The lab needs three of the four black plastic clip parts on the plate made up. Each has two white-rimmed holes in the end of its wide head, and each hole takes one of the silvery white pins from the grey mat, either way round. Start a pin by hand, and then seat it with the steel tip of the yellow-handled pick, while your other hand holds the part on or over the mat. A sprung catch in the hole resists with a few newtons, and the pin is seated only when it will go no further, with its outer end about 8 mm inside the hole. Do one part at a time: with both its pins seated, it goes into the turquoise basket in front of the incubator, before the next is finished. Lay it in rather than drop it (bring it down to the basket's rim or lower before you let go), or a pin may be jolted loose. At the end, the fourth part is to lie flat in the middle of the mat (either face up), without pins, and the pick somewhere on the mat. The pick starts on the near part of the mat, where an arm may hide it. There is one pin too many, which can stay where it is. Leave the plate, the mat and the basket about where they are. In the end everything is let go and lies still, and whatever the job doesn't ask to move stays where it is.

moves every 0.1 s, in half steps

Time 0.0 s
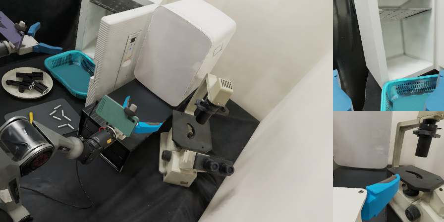C541 R540664429557505582582498443151 L427665506564491576576513437152

R463460497498494500495 L493496497489498504495
R428420495496490503495 L486492492477496508495
R387406493493482503492 L477492484463494507492
R364410493489478504492 L473492477453492501492
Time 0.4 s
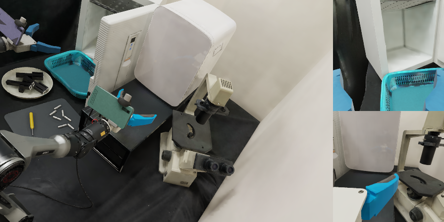C541 R528654428552508585586498448143 L424666504563505578577508437143

R351448490479474506492 L467512468439488491492
R345482487471470508492 L464528458430484483492
R347526486460466505492 L461542446420480475492
R351556488452464505492 L462550438415476469492
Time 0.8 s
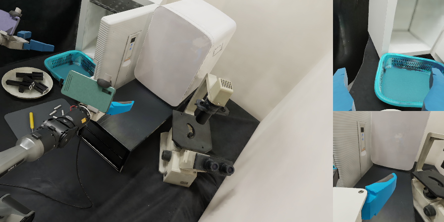C541 R503652426536525590593495465131 L418672497556531576583480447131

R357580488447460500492 L465554431414470463492
R364590489446456496492 L466554429414464463492
R368596490448450494492 L463552432416456465492
R368598492453446497492 L464550429420454466492
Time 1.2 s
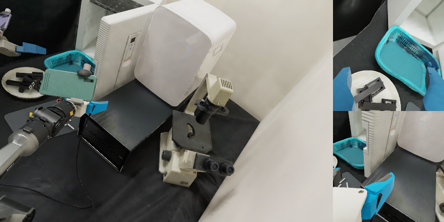C541 R481667424514551585599487491120 L411682486549556567583447484119

R363602497455440500492 L468548427423450468492
R359604498457436500492 L467546425425446467492
R364594503466434502492 L469542424425440469492
R369584509472434505492 L471540422427438471492
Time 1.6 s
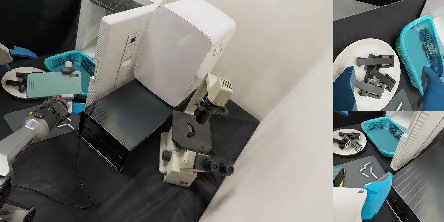C541 R460684424487569571596490527108 L405691475539575553572439533107

R381570518483438507492 L471536422430434475492
R388568523488442512492 L471534422430430477492
R407550538499448515492 L471530424433426480492
R422538551507454515492 L471530424436424484492
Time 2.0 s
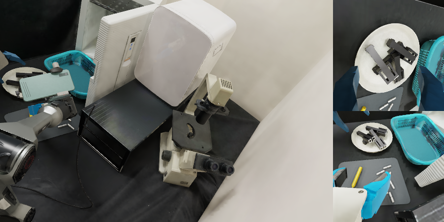C541 R443696428462572558583498556097 L399697463530588537544452576095

R453518540509470513492 L469530424437422490492
R476500523507484507492 L469530422440420493492
R487490509505494505492 L481518445458444496492
R493488503503496504492 L494508467477470496492
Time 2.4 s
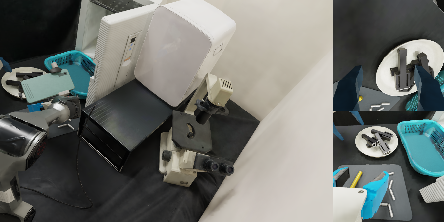C541 R440699432456569557578499562085 L394701453521595522509475597084

R492490501503498504492 L504498487491490498492
R494492499500498502492 L507496495495496497492
R494492499500498502492 L507496495497498496492
R494492499500498502492 L507498493496498499492
